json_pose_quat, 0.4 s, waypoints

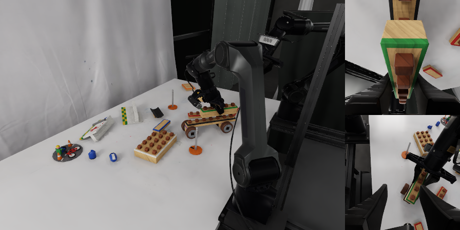R 142 -96 261, 20 68 -70, 98 -18 11, 49. L 239 -49 105, -29 -41 -87, 77 -63 4, 31. Camera -47 715 497, 50 -73 -47, -83 -56 0
{"right": {"position": [0.142, -0.096, 0.261], "rotation": [0.205, -0.695, -0.608, -0.325], "gripper": 0.049}, "left": {"position": [0.239, -0.049, 0.105], "rotation": [0.127, 0.875, 0.409, -0.225], "gripper": 0.031}}

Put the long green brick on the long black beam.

{"right": {"rotation": [0.205, -0.696, -0.607, -0.325]}, "left": {"position": [0.239, -0.049, 0.097], "rotation": [0.110, 0.876, 0.408, -0.232], "gripper": 0.000}}
